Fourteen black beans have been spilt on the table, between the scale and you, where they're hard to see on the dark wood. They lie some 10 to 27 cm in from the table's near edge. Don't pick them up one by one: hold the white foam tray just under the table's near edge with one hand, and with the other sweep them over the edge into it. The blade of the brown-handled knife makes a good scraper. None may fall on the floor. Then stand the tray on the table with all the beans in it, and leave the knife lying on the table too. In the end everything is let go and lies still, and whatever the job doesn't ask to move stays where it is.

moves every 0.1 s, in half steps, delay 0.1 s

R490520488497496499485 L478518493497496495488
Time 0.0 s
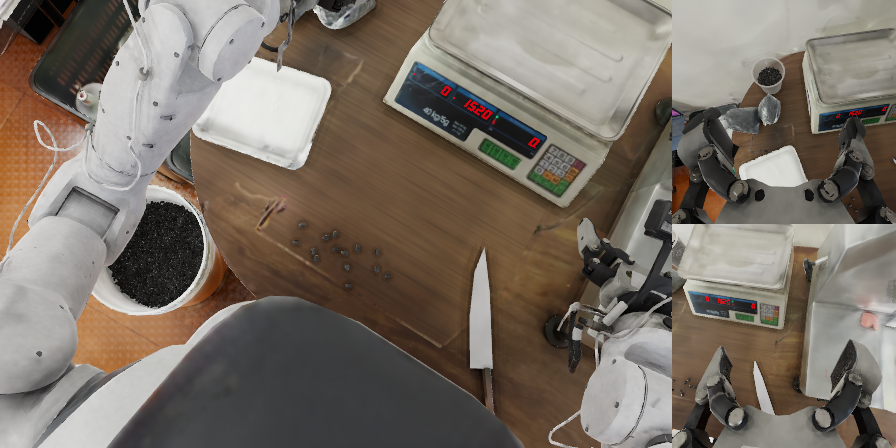C581 R587675277529560575593502463120e579677162 L500664363553555564577501436121e419682283

R479542475496492501485 L457538485493492490489
R472554468492490503490 L445550481491490489493
R474554467492490503482e494480444 L442550481491490489488e435516452
R474552467493490500484e496476443 L442548481491490489488e431512450
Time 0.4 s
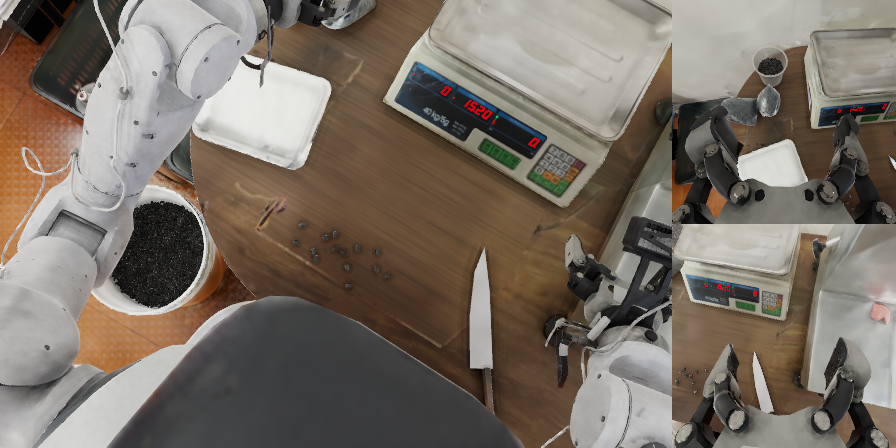C581 R582683273524562575595502469100e577676155 L491672359554554564580491440106e413686275

R475554466492490498490 L441548484493490493492
R472554465491488501485 L445548481492492491488
R471554464492488503486 L442550481491490489489
R474552464492490503491 L442550481491490489493
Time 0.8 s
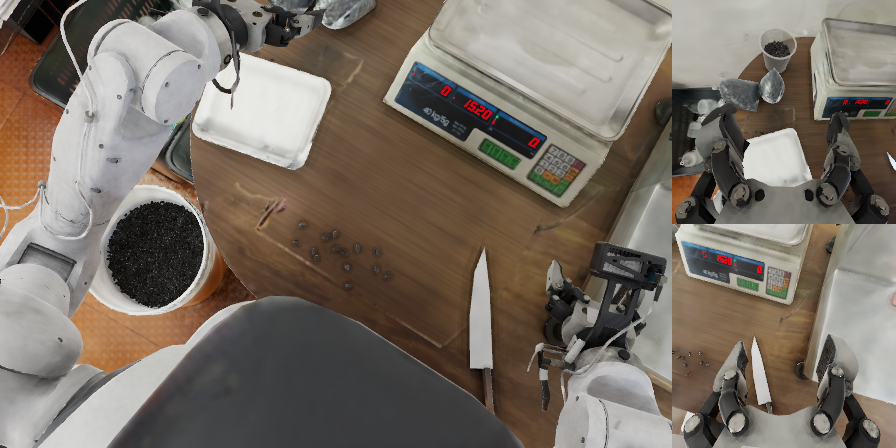C581 R577693266518565573597500476078e575673145 L480681356554554565582483446090e403688264

R472550461492488503488 L444550480492490488487
R473548458493488500489 L442548481492490488488
R474548457493488500493 L444550480491490489492e475502433
R473546455493486500491 L445548481491490489488
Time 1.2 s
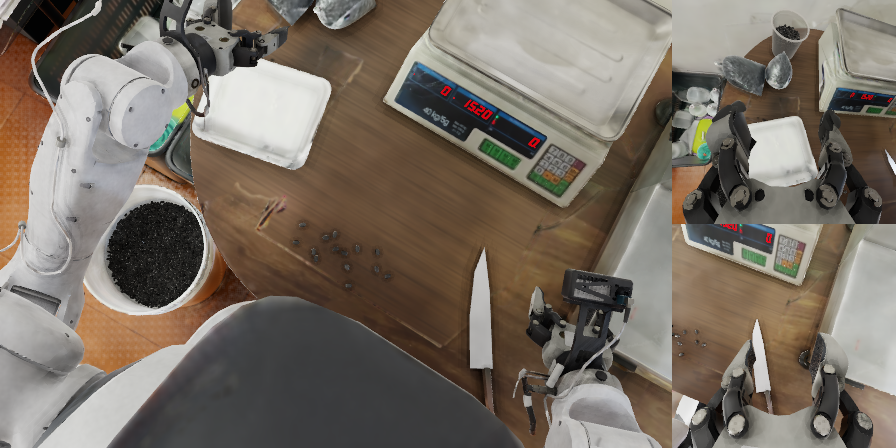C581 R572702259512569572599499485066e570670136 L469690352554553565584473452077e399690250

R472544454494486502492 L444550480491490489489
R472542454492488503495 L442550481491490489493
R475540452491488501495 L442550481491490489487
R474538450493486500495 L440550482491490489488
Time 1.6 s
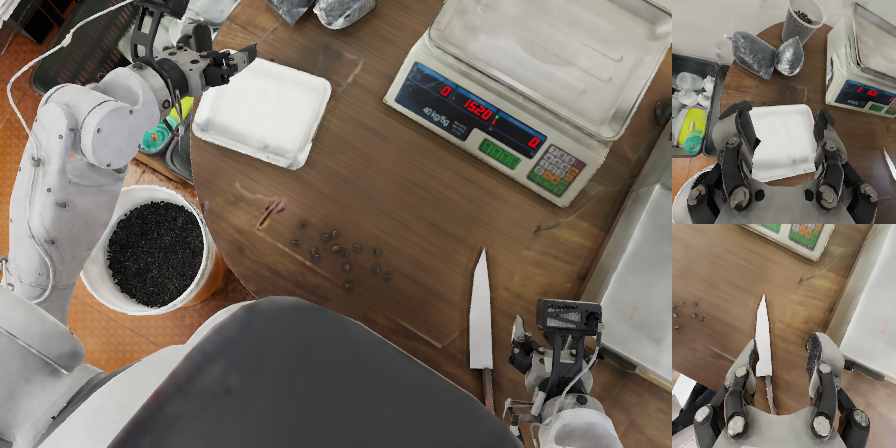C581 R567710251504572570600499495058e566665128 L459699348555552565584464459063e396690238

R474538450496486501500 L442550481491490489493
R473538448494486502500 L442550481491488489488
R475536447493486500500 L442550481491488489489
R478532452493486500500 L446548483491490489492
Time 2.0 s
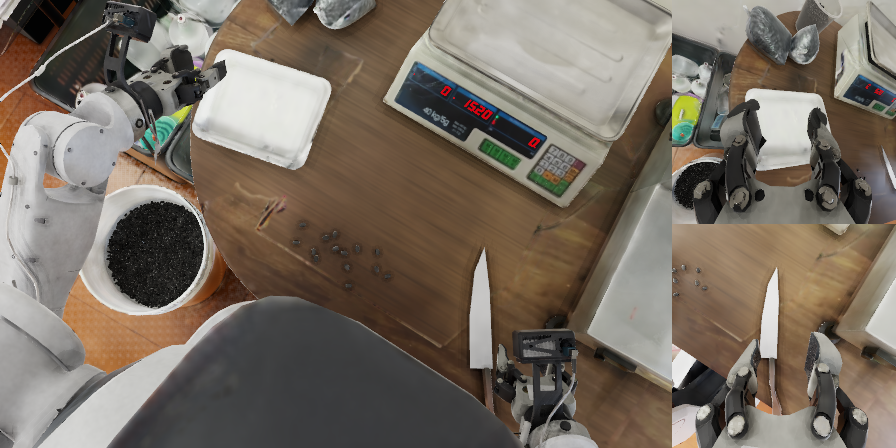C581 R562717241497574567600499506054e560660121 L448708345555552566583455467046e395688228

R485522467496492501500 L462532489494494494500
R490518473498494501494 L470526491495494496489
R488518474498492501494 L473522492496494493489
R491518475496494501500 L472524490494494494493
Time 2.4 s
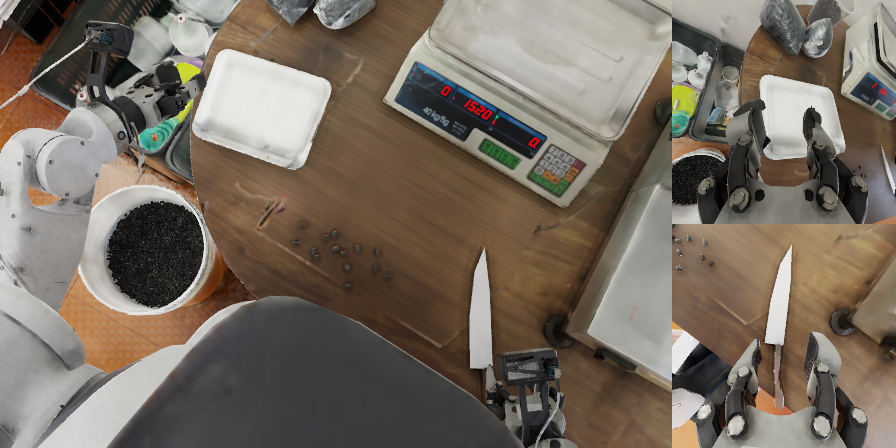C581 R559721235492575566599500513049e557656118 L442713343554552566582450472035e395687223

R493514478496496501500 L477520494495496496500
R493512483497496499500 L482514495
R496510486 L485512495498496497500
R495508489500496500500 L485510495
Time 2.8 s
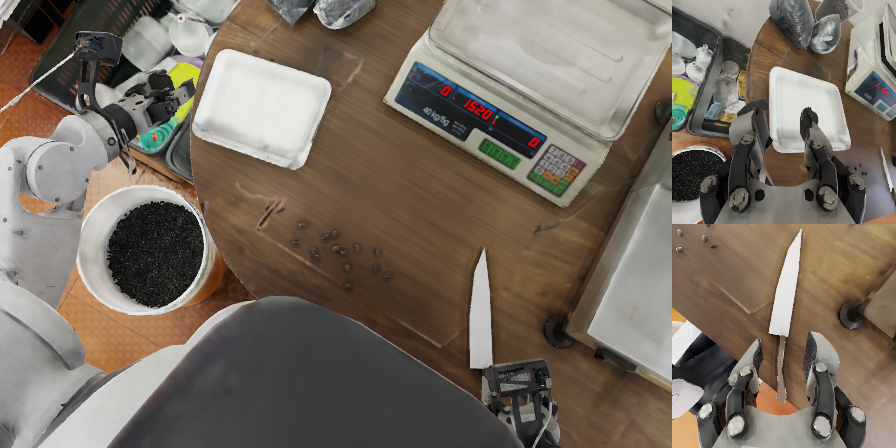C581 R557723232490576564599500515049e556654116 L438716341554552566581448474034e395686222

R495508489 L488512496
R497510488498498501500 L486510497498498497500
R495508489 L488510496
R498504494497498499500 L491508497
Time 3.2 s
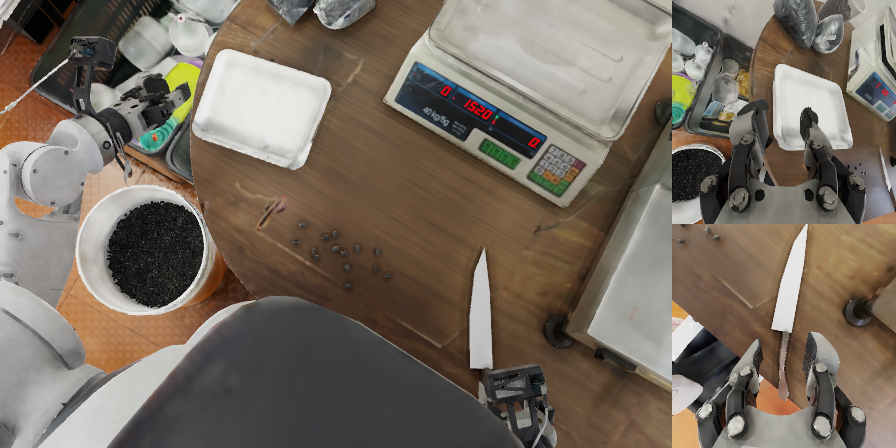C581 R556724230489576564599500517049e555653115 L436718341554552566581446475034e395686221

R499502496 L496504498
hold
hold
hold
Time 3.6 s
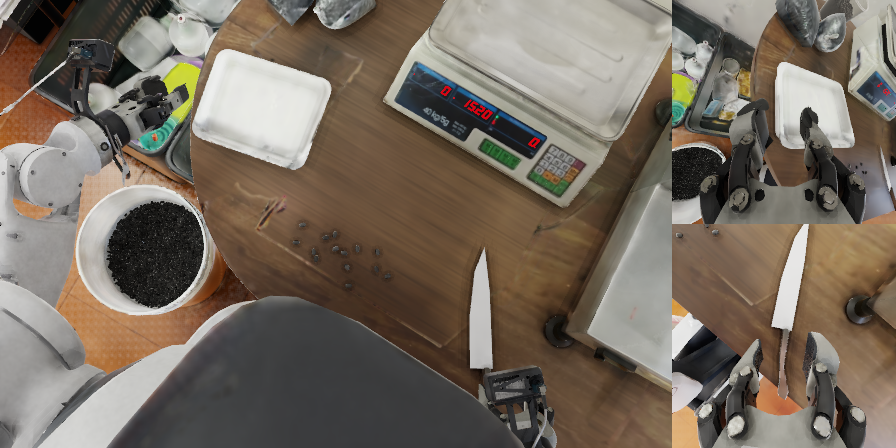C581 R556725230489577563598500518049e555653115 L436718341554552566581446476034e395686221

R497520499 L513524501494502502500
R496538498 L527544504486508504500
R499530496 L524534503489508502500
R501528497 L519524507494506502500
R500530500 L519530504494506502500
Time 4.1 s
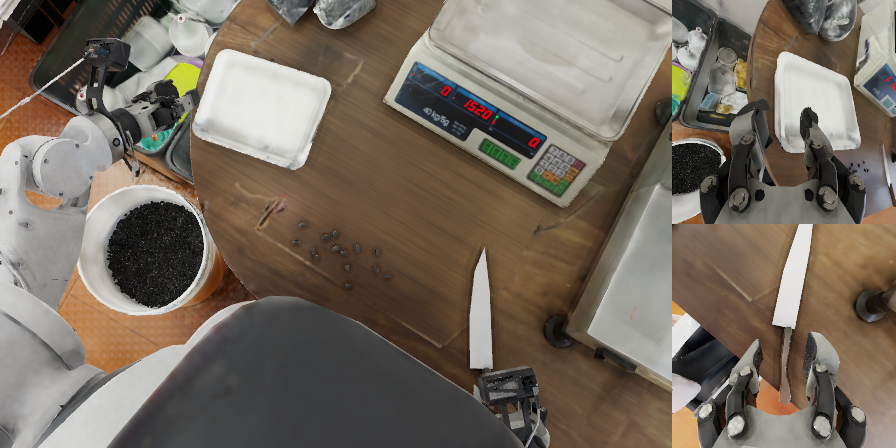C581 R556730229488577563598500518049e556654116 L440725341556557560581446477034e395687225

R499530498 L519526504494506502500
R501522502 L517522503497502502495
R503520501 L515520505499502503495
R503518501 L515518505
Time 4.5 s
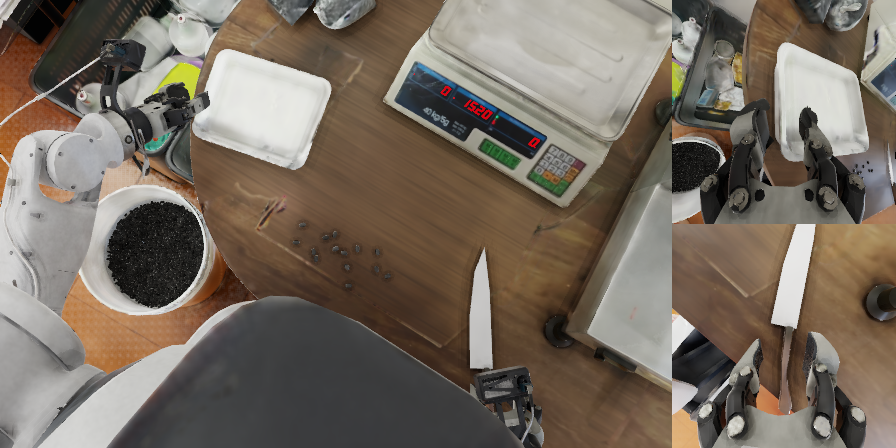C581 R556735229488577563598500518049e556655117 L443730342557559557581446476030e396688227

R501510502 L509512503
R501508502 L508508502
R501508502 L508510502
R503510501 L510512501
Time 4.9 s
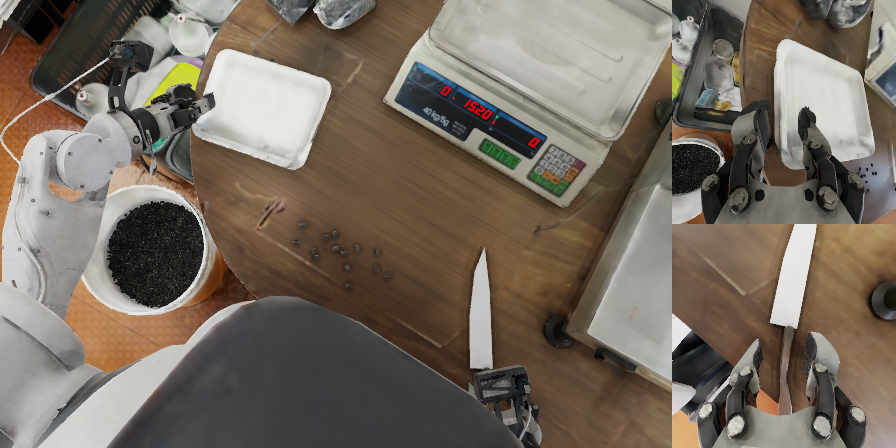C581 R555738229488577563598500518049e556656118 L444732342557559557581446476030e397689228

R503510501 L510512501
R503510501 L508510502
R501506502 L506506501
hold
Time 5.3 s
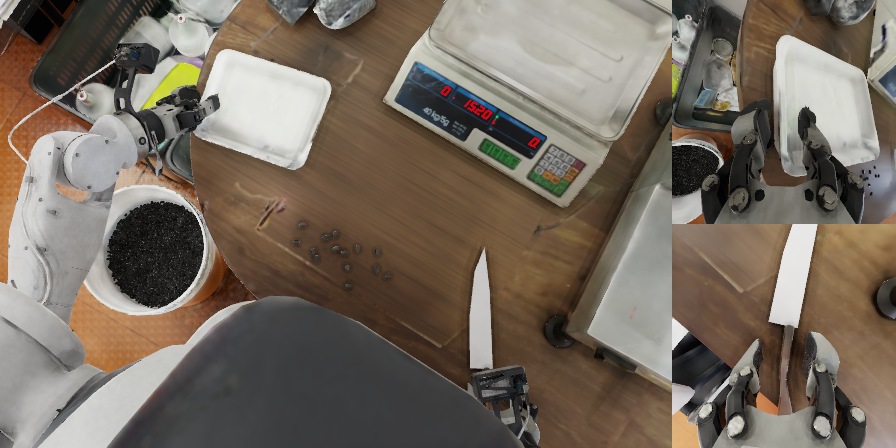C581 R555739229488577563598500518049e557657118 L446734342557559557581446476030e397689229

hold
hold
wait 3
R500500500500502500460 L500500500499500498470
R500500500500500500460 L500500500499500498470
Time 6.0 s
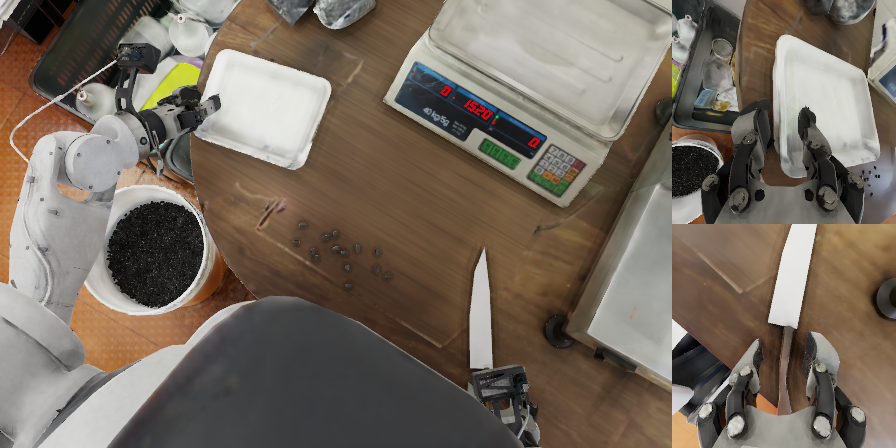C581 R556739229489577563598500518037e557657118 L446734342557559557581446476018e398689229

R500500500501500502464 L500500500500500500482
R500500500501500502483 L500500500500500500491
R500500500500500500488 L500500500500500500491
R500500500500500500488 L500498500500500500491
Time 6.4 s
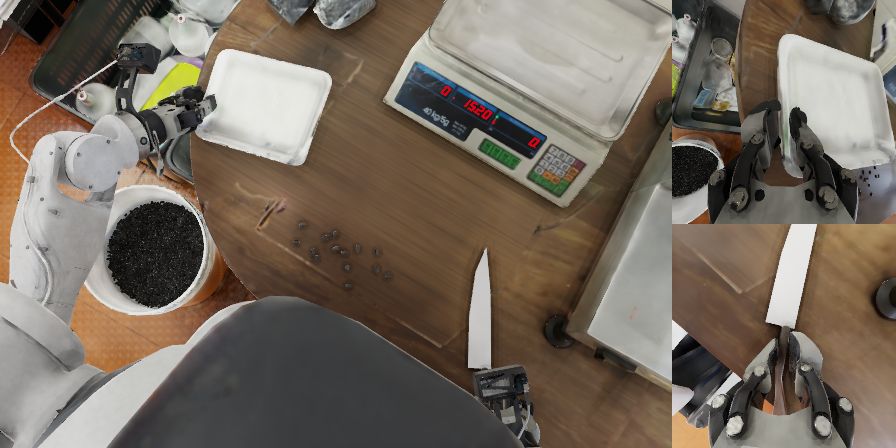C581 R556739229488577563598500518013e557657118 L446734342557559557581446476010e398689229

R499500498500500500488
R500484500 L499492498
R499468503 L498486497
R495464518502492499490 L492482491
R492472524502486499490 L490482488
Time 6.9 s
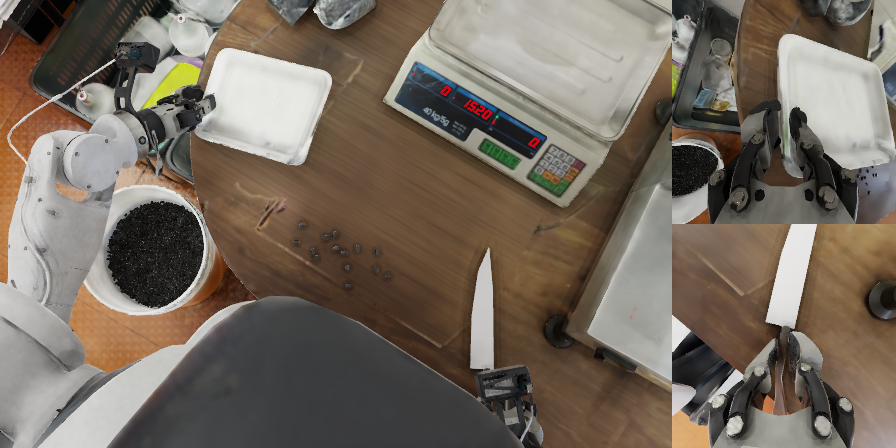C581 R555735230488577562598500519013e558656118 L446732342557559557580446475010e397689228

R494476528502484499490 L490486485
R496484519502490499490 L495492492
R497488517502492499490 L493496490
R494490516501492502490 L493494490
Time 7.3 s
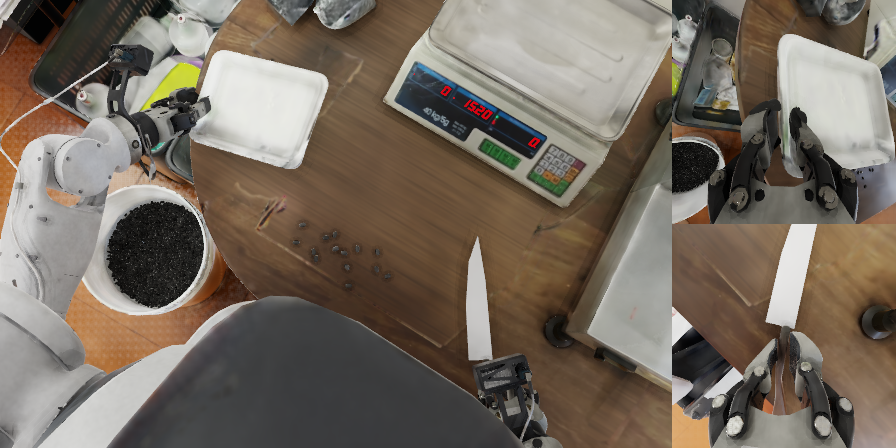C581 R555732233483577561596500527013e562657121 L444730340557559557581446475010e396688226

R497488517501492502490 L492494488
R497490514500492500490 L493494490
R497492514502492499490 L493496490
R497492514502494499490 L493496490
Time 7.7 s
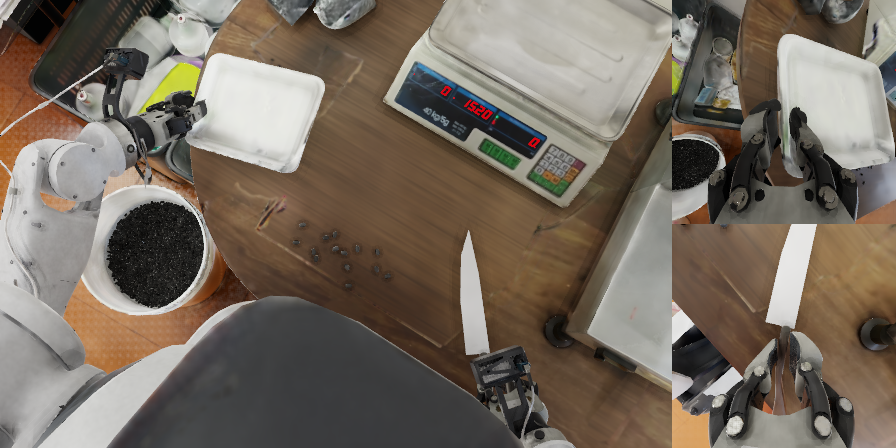C581 R554731236479577561595500532013e565657123 L443729338557559557581446476010e396687224

R498492511500494500490 L495496492
R498494508 L497498495
R499498506
hold
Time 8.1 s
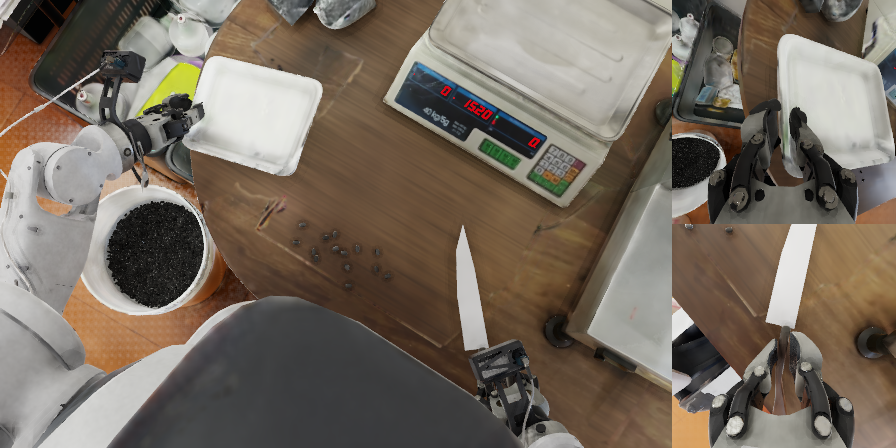C581 R553730237478577560594500535013e567657124 L442729337557559557581446476010e395687222

hold
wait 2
R492498513502494496490 L485500474498502501491
R482500524504488492490 L469500449499506503491
R477498530508486490490 L457504435501506504491
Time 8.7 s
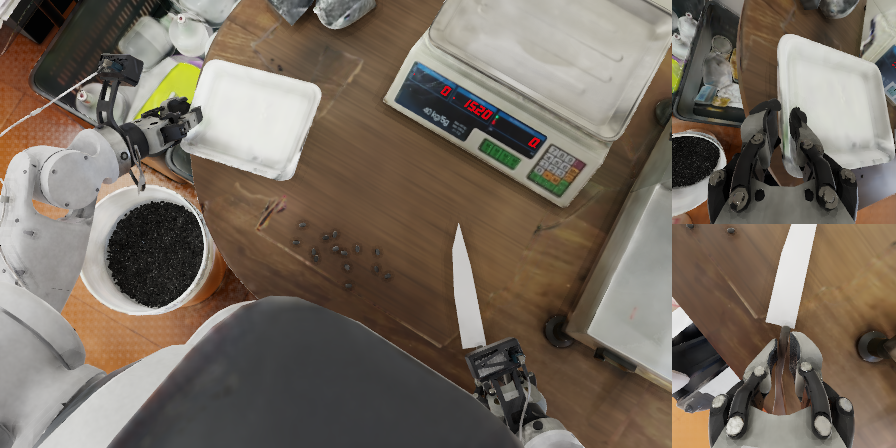C581 R552730239477577560592497538013e568658126 L440728332558560555580446474010e394685219

R485498522506490494490 L470504458
R485498522505490497490 L471504459499502503491
R482498527506486494490 L467500450501506502491
R477498530506484491490 L457504438501506504491
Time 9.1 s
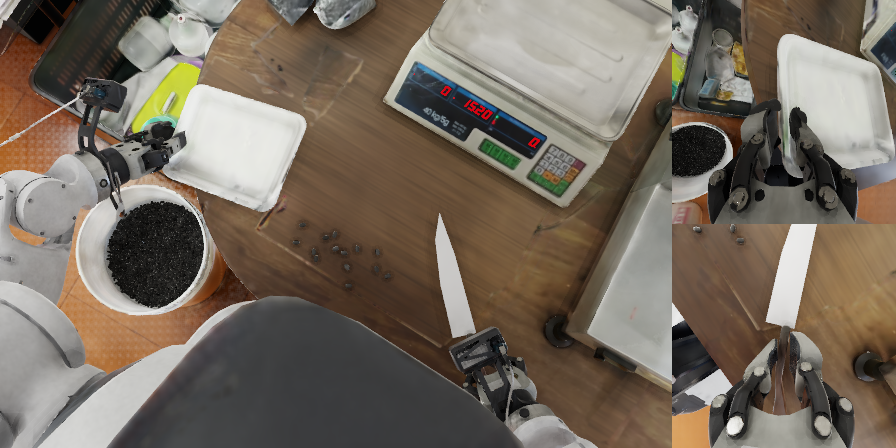C581 R548730244476575561588491546013e571661130 L434729322559560554580448470010e391680211

R484498520506490494490 L470504458
R485498522506492494490 L473502458499502503491
R480500525504488492490 L466500448501506502491
R475498531507484493490 L457504438499506503491
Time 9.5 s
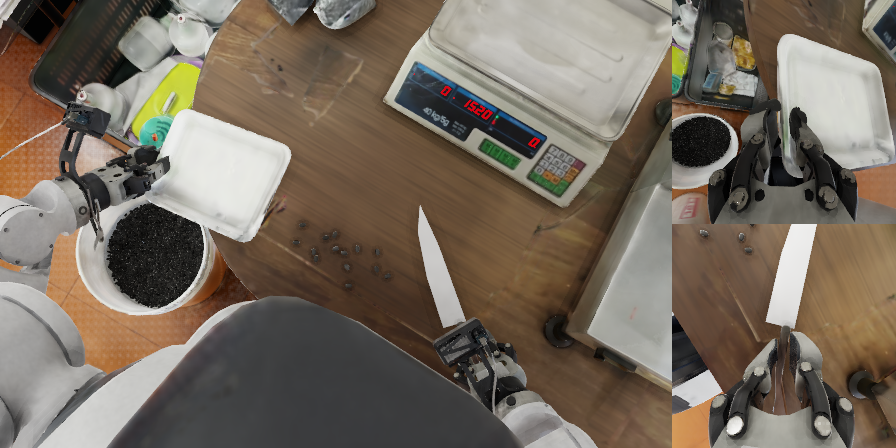C581 R545730248475575561584485553013e571665133 L428729312560561552580449467010e390673203

R484498523507490496490 L471504459
R484498523504492495490 L471502459499502503491
R480500528504488492490 L466500448502506503491
R476496533507484493490 L455504436501506504491
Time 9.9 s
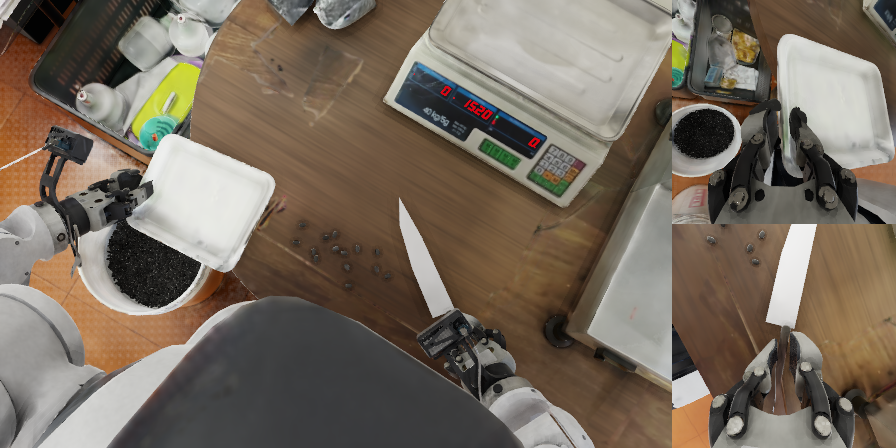C581 R541730253474574562578479559013e571670137 L422729302561561550579451463010e389667196

R485498522507490496490 L471504459
R485498522506492494490 L471504459498502504491
R479500526504488492490 L466500448499506503491
R473498532507484493490 L455502436499506503491
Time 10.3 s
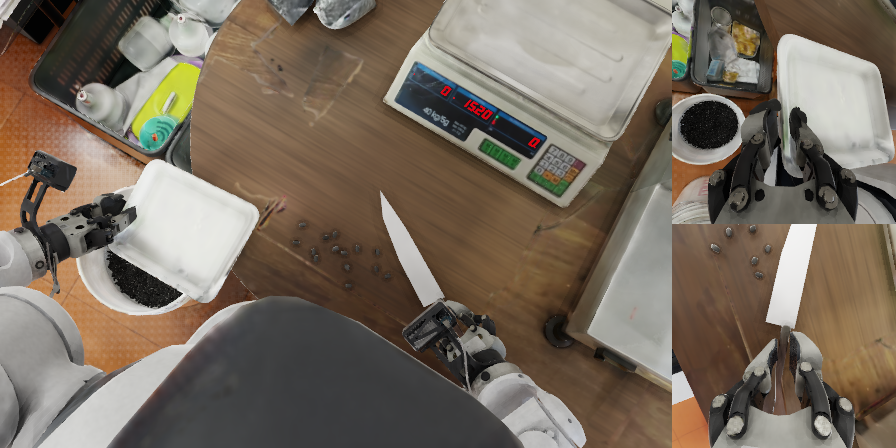C581 R538730257472573562572473564013e570675141 L416729292562563547578452460010e389660191

R485496522507490496490 L468504459
R484498520504492495490 L470506458499502503491
R480500525504488492490 L466502448502504503491
R473498532507484493490 L454506434499504506491e487446480
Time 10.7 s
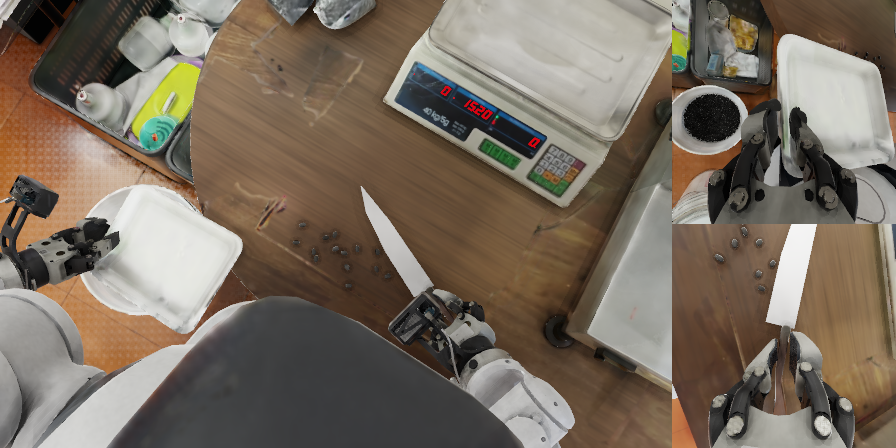C581 R534731262471573562565468569013e569678146 L409729282563563546577454457010e389654187

R484496523507490496490 L470504458e476450492
R482496524506490494490 L480530463498504504491
R475500531506484491490 L485550462499504503491
R475498531507486493490 L485550467501502502491e499506503
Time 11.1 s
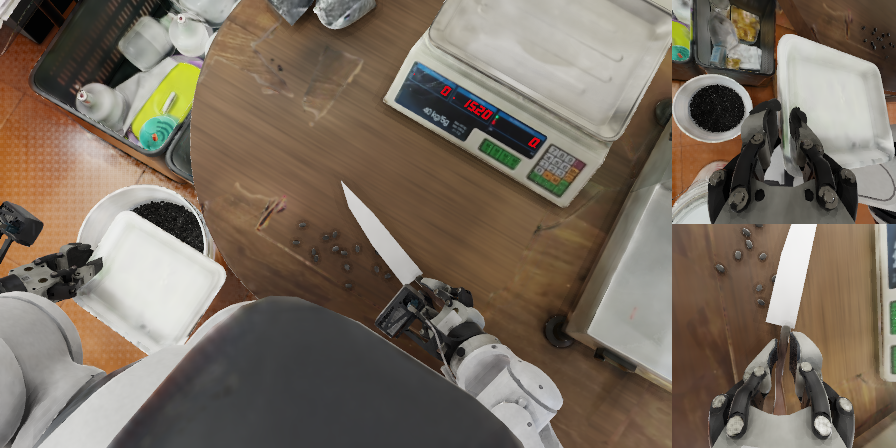C581 R530731267468572562556461573013e569682151 L404734274562565544578456455010e389650185

R478496531507486493490 L496554483e491510511
R475498531506484491490 L505568489499502503491
R474498534507484493490 L508570495
R474498534507484493490 L513568501503498501491e497532521
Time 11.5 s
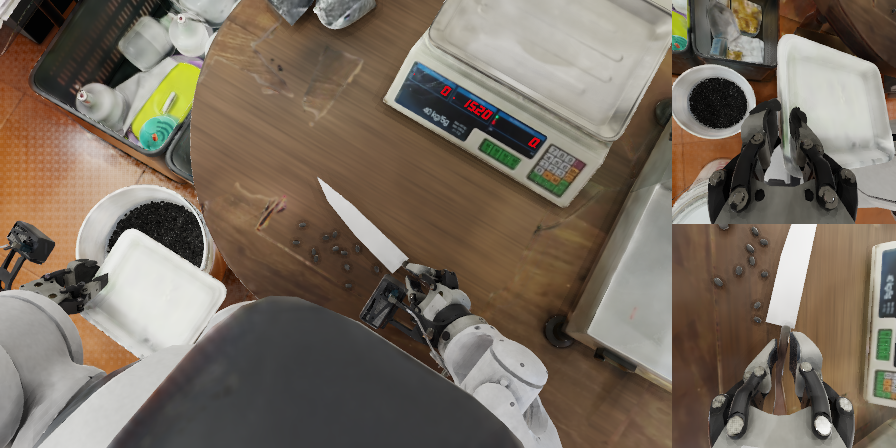C581 R526731273466571562546455577013e568685158 L403746271561566544578458454010e389655187

R474498534508484490490 L513572501e488526525
R473496532506486491490e514502543 L514570496501502502491
R475496531507486493490e518498546 L535542513
R479498533508484490490 L557516532501500502491e485504514
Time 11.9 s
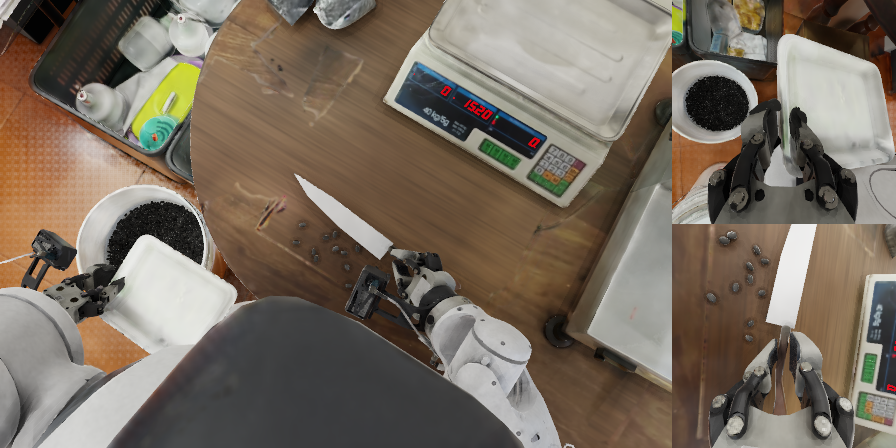C581 R521731279464570561534449579013e569687166 L406759271559567545579460454010e389660191

R478500531508484490490 L570502538e477496513
R473498532506484491490 L574496525501504502491
R473498532506484491490e515494548 L574494518
R474496534507484493490e519490550 L578488520e507506500
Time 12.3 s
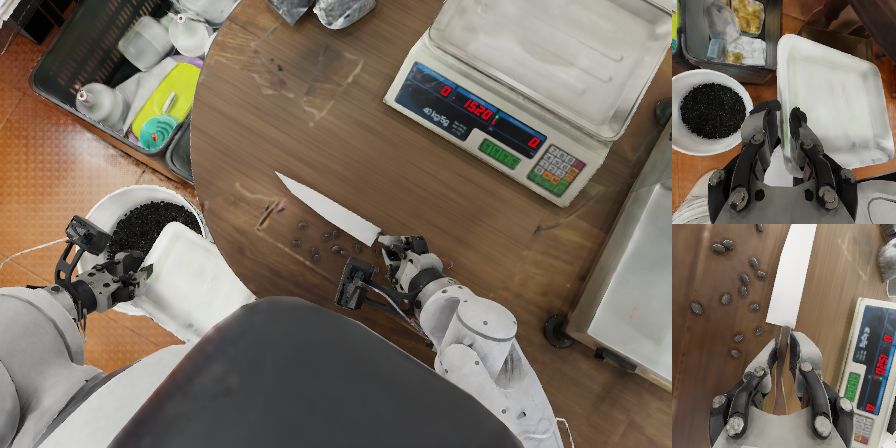C581 R516731285462570560522444580013e570687173 L420758277558567546580462454010e388661192

R487496520506490494490 L549492513503502501491e495502503
R487498520506490494490 L551494493
R478500524504486492490 L558498479
R475498531506486491490 L576496474
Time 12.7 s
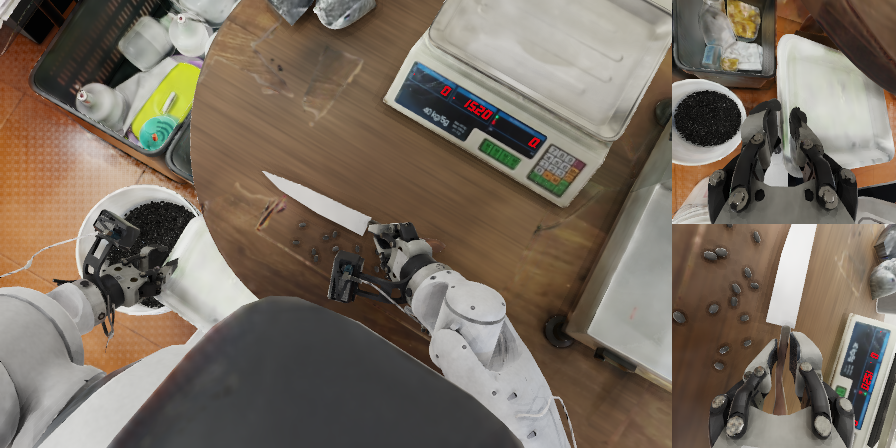C581 R513731289460570559512440579013e572686180 L431757277558567546580463453010e391661190

R483496521504492495490e514486536 L548496485
R487506513502494496490e519482528 L546496479
R492514513504492495490 L553500468
R491516511504492495490 L566498462
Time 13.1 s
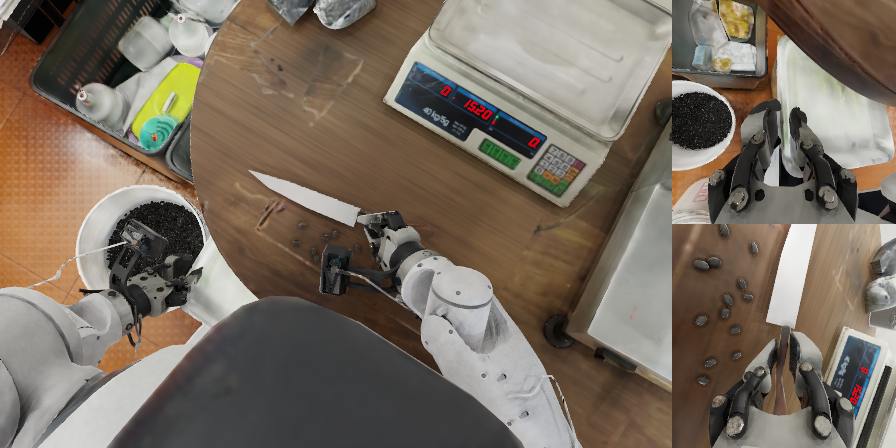C581 R510733293460570559505438578013e573684186 L441757272558567546580463453010e396661187

R490510507503496498490 L544498476
R493506504 L537498480
R496506501e508492509 L533498481e495492496
R497506499e508492509 L535498480e490492499
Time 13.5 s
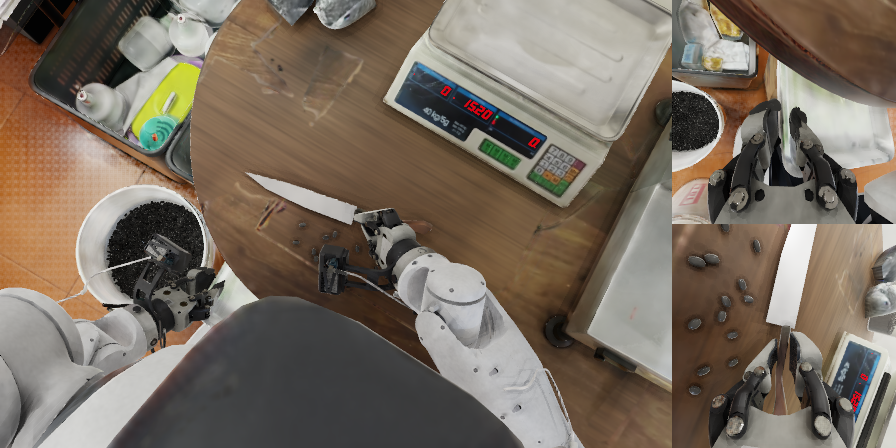C581 R509735293459570559503436577013e574684188 L449757268558567546580463453010e399659184

R500506500 L527498482
R501504502 L523498487
R498504501 L518498491
L516500492
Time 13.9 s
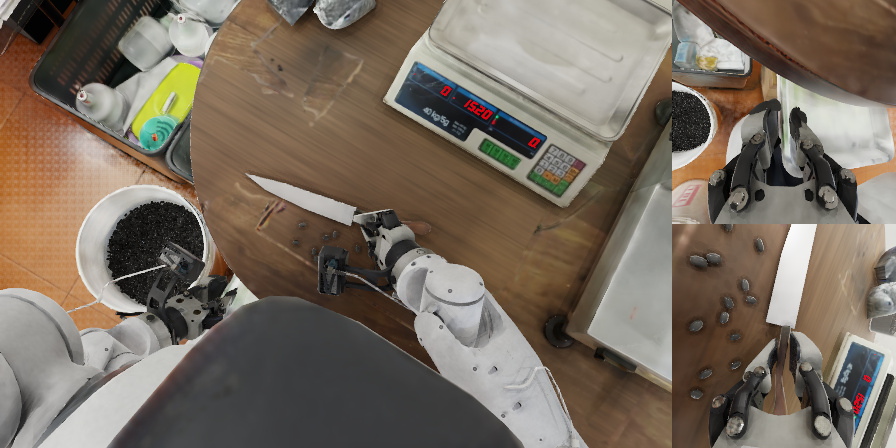C581 R509736293459570559503437577013e574683188 L453757265559567546580463453010e398658184

R497502499 L514500493e488498503
L514500493e484498505
R497504499 L515498490
R497504499 L512498492
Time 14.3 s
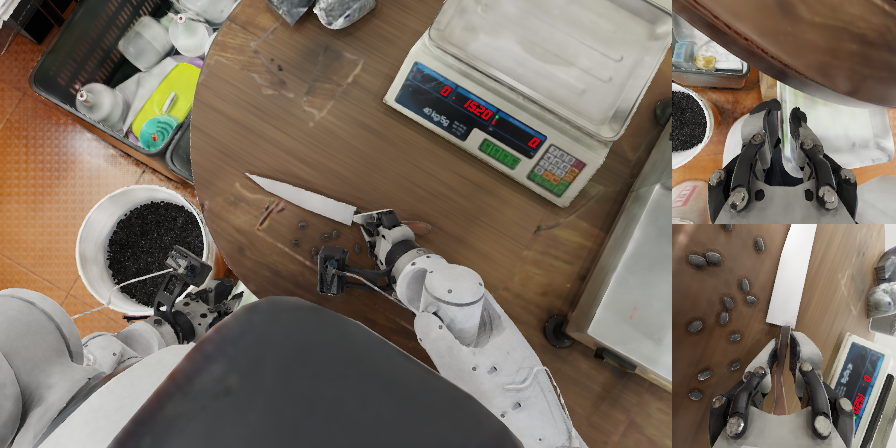C581 R509736293459570559503436577013e575683188 L456757264558567546580462453010e398658184

Re506494506 L505500497
Re506494506
hold
hold
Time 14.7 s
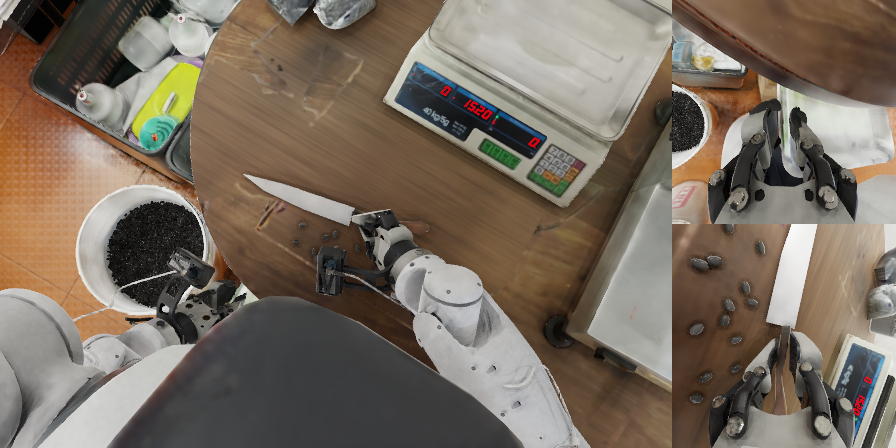C581 R508736293459569559503436577013e575682188 L457757264559567546580462453010e398657184

hold
R493500476499500498490
R487500451498502497490
R472500432497504499490
R464500428498504501490
